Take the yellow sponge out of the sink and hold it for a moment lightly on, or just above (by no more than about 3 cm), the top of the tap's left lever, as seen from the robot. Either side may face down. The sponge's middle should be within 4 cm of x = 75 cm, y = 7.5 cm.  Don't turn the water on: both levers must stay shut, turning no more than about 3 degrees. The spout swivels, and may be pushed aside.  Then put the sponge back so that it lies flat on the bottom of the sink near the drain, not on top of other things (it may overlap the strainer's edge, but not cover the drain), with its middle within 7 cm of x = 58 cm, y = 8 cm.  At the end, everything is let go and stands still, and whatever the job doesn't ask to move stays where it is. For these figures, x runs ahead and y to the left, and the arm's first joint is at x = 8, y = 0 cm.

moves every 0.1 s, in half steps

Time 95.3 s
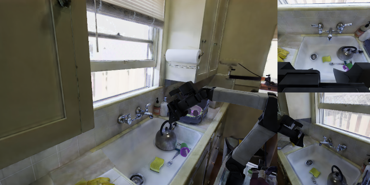C516 R549597436443568546563500577074

R494514502502508500500
R488530503504516500500
R482560505502530500500
R484598499498540496500
R496594498493538492500
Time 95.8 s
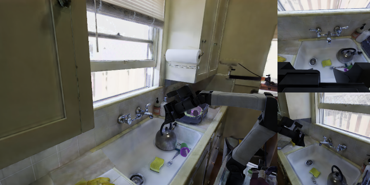C516 R543600438445562556571500571074

R498602502493544492500
R493606509496548494500
R496596502495540492500
R500604502495542492500
R494604506500548496500
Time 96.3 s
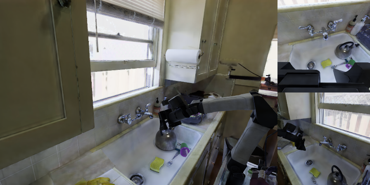C516 R539612440457560568585501553074

R498592502498540494500
R504604500497542490500
R500604504502546494500
R500592502502540496500
R502598500502542494500
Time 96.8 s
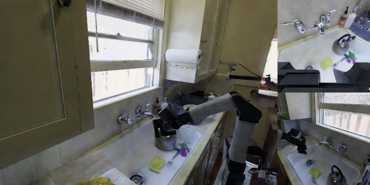C516 R535626441475560576595499532074

R498596504504546498500
R496582502504538498500
R488576505506540502500
R479568510510544505500
R478560508508538505500
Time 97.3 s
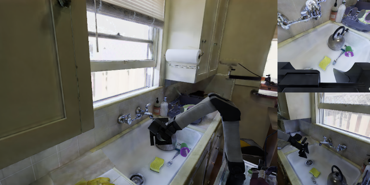C516 R532641442495558581600496509074

R484574505508538503500
R484578507510542503500
R482570505510536503500
R482578503510538505500
R482580505510538505500
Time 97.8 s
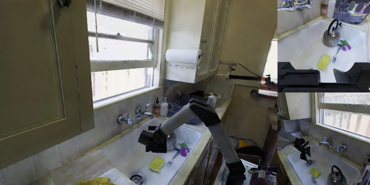C516 R530654443515556581599493486074

R478578508513536507500
R484588505511536507500
R486588503511534507500
R484586503511532509500
R490572501511526507500
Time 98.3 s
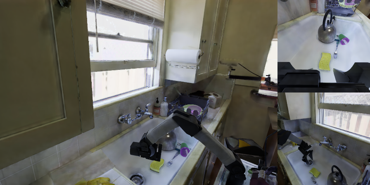C516 R526669445532553578594494465074

R494564500508520505500
R498556500508514503500
R504554500506512502500
R510552497504510498500
R512548495504508496500
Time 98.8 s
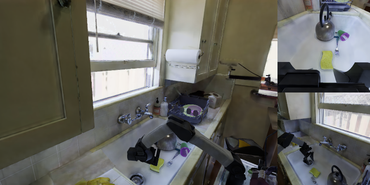C516 R524676446537552577590499457074

R514544497502506496500
R514542497502506496500
R516542497502506494500
R516544497502506494500
R518540497500504494500
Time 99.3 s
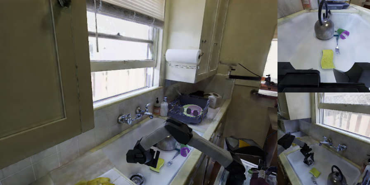C516 R524679447539551576589500454074

R520532495500502494500
R518526495499502492500
R518526493499502492500
R518526495500502494500
R520528495500502494500
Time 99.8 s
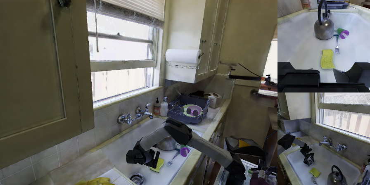C516 R524680447540551576589500454074

R520526495499500492500
R516520495500500494500
R512510497
R508504499
R506502500
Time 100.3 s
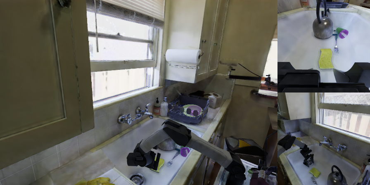C516 R526683446541550576588498453074

hold
hold
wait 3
R514506525500508500500
R530514548500516500500
R530518554500518500500
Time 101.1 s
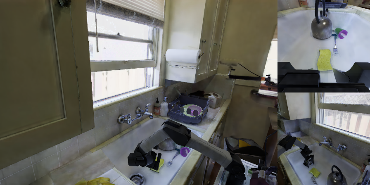C516 R529684449545550574587496451074

R537522565500522502500
R531520562502522504500
R518514549502518506500
R513516541502514506500
R510516533502512506500
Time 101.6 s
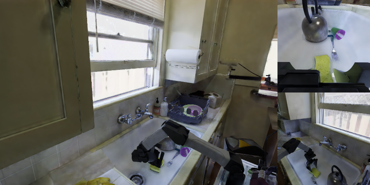C516 R537690458554549568580496440074

R508518529500510504500
R502514524500508504500
R499512516500506504500
R495512510500504506500
R495514508
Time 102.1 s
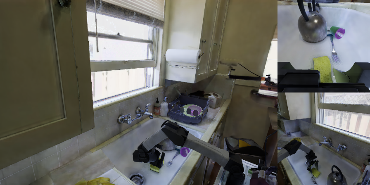C516 R539693460556549567578495438074

R495516508
R498518506
R500520506
R498514506
R500510506
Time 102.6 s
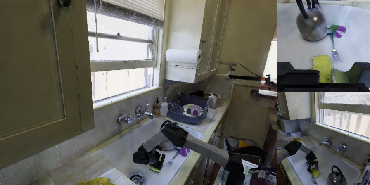C516 R539696460556549567578496438074

R496504506
R497502508
R497502508
R496502506
R496502506
R494502504
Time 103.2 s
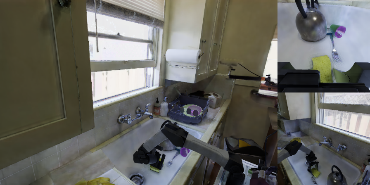C516 R540696461556549566578496437074

R492500501
R494500500
R496500498
hold
hold
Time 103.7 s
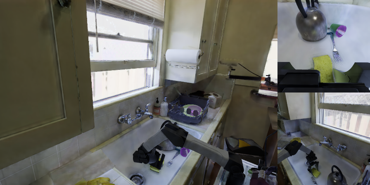C516 R539696461556550566577497437074

hold
R500500500502500500471
R500500500502500500471
R500500500502500500485
R500500500500500498492
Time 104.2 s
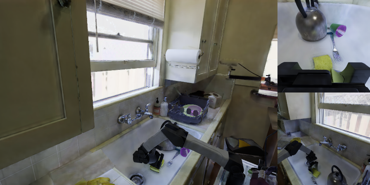C516 R539696461556551566577498437054

R500500500500500498492
R500500500500500500492
R500484498500498500490
R502468498
R499434490500494498490
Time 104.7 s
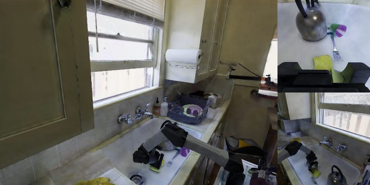C516 R539696461556550566577497437053

R493404486500490498490
R477364482502480500490
R458332475504470504490
R457360481506474504490
R456362475506466500490
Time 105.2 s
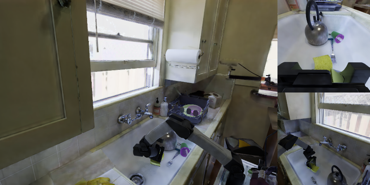C516 R536677457548551572583499445053

R467366466506462496490
R473354454503452490490
R458336451507446491490
R456332453507444491490
R465340454507444487490
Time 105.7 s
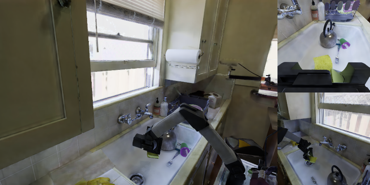C516 R526654449523549584596504471053

R473354460507444483490
R479362461509444481490
R479366465509442479490
R478370468507442479490
R474374474507440479490
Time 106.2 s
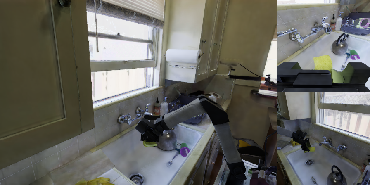C516 R515629444494543590600505504053

R472378480505440482490
R469384488505440482490
R462388497507438483490
R447384514507438489490
R438372533508438495490
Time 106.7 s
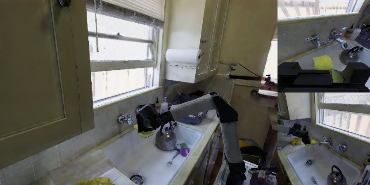C516 R505613444466544583592498538053

R439376545508444501490
R439392547508448501490
R441418540508450499490
R437452545506454496490
R439480549503458492490
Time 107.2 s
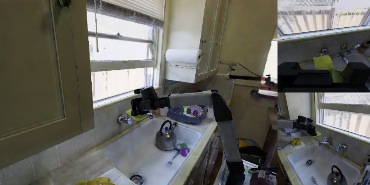C516 R492595456443539573579501561053

R438490553501460492490
R456490533502468494490
R456488533504472498490
R456488531504476500490
R457492537504480502490
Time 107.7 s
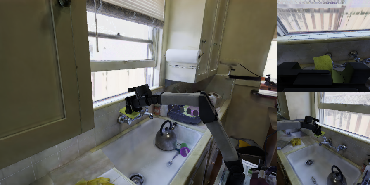C516 R482596465434540563569500572053

R469502536504484498490
R476502530504486498490
R482498521504488498490
R485494515504490500490
R489492513504492500490
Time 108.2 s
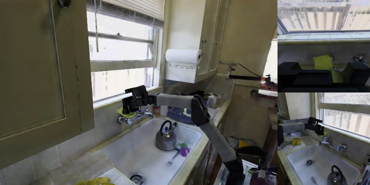C516 R476600470430541559565500576053

R491494515504494500490
R493496517
R495498516
R495498516
R499494512
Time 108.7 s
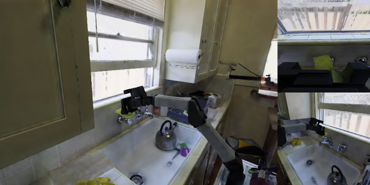C516 R474602472430541558564500577053

R503490508
R504486506
R504486506
R504484506
R506486506
R504488506
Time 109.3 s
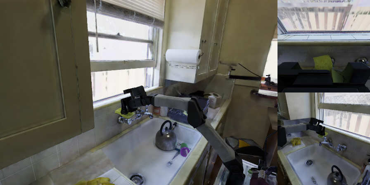C516 R474601473429541558563499577053

R504492504
R502492502
R500492500
R500492498
R500496498
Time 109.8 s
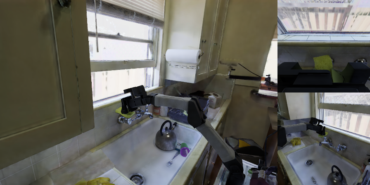C516 R474600474429540558563499578053

hold
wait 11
R509488489
R518476479
R535462459500504500490
R548438444502508504490
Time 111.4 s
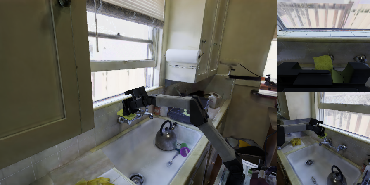C516 R478603471431544557563498578053

R540432449505510508490
R538446443505512508490
R545472437502516506490
R557494432500520502490
R557510434498524502490
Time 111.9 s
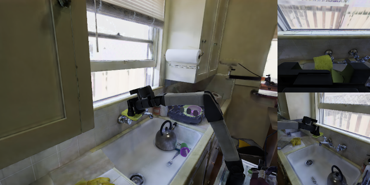C516 R487599459434543562567497574053

R558514440498526502490
R558520448498526502490
R553532460500526504490
R550544468500526504490
R548554472498526502490
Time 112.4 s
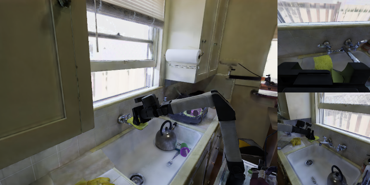C516 R497608449443544569576497565053

R541562481496526500490
R535564487498524502490
R530562494498522504490
R528572496498520502490
R524582500496520500490
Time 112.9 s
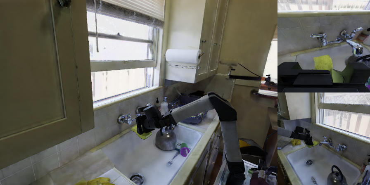C516 R504621448451545575583498556053

R520594501496520496490
R518610503494518494490
R520620505493518492490
R521618507493516492490
R521614511495516492490
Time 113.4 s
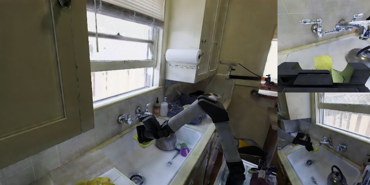C516 R505638449457546578587499548053

R521612512496516494490
R523612512495516492490
R525612516495516492490
R528612520496518494490
R528612522496518494490
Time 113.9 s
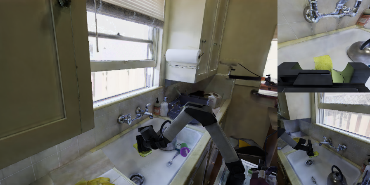C516 R506657451463548579590499543053

R528612520496516494490
R524610520496514494490
R520602521498514496490
R512598523498514498490
R504588526500512502490
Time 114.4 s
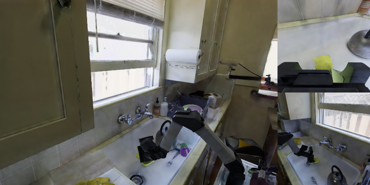C516 R511678453469552580592497538053

R500574524500512502490
R502560522500510502490
R499550518502508502490
R499544518502508504490
R499540516502508502490
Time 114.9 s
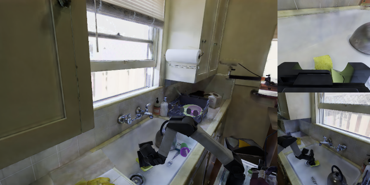C516 R510688455470552580593497536053

R503538516502508500490
R503532514502506502490
R503530516502506502490
R503530514500506500490
R503530514500506500490
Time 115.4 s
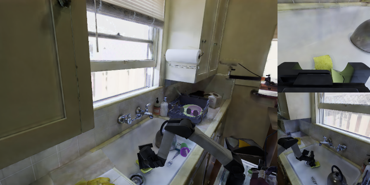C516 R510693455471552580593497536053

R503530512500506500504
R503524510
R503520510502506502490
R503514510
R503514510
